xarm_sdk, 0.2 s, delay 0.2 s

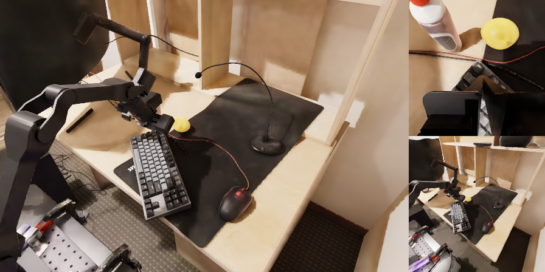R 555 88 69, 46 5 -89, 12 -99 1, 0. Camera 87 -459 638, 61 44 -66, 58 -82 0
arm.set_servo_cartesian([555.4, 88.3, 68.6, 179.6, -27.7, 6.9])
arm.set_gripper_position(0)

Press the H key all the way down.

arm.set_servo_cartesian([467.1, 37.3, 60.5, 179.7, -28.0, 7.1])
